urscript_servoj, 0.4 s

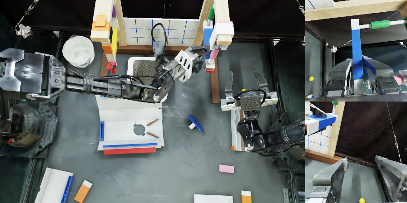R joints 12 4 58 -83 96 133, 171 -236 189, 99 9 5, 6 -93 35, 60. L joints 9 27 5 -54 -50 -44, 221 -127 229, 71 -70 2, -6 -4 100, 17. Camera -183 23 836, 36 2 -93, 5 -100 0
servoj([0.2065, 0.0780, 1.0074, -1.4528, 1.6751, 2.3136]) # right
rq_move(3) # right
servoj([0.1532, 0.4749, 0.0881, -0.9361, -0.8646, -0.7607]) # left
rq_move(181) # left

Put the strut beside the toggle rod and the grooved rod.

rq_move(0) # right
servoj([0.1512, 0.4428, 0.0594, -1.0584, -0.7923, -0.6959]) # left
rq_move(238) # left
